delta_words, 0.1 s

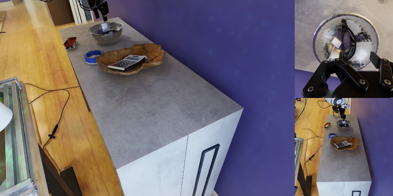R -272 307 1069, 2 99 11, -73 -6 69, 69. Camera 432, -4 64 77, 100 6 0

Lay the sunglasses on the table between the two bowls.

R up 2 away 1 tipnear 2 tipright 3 close 1
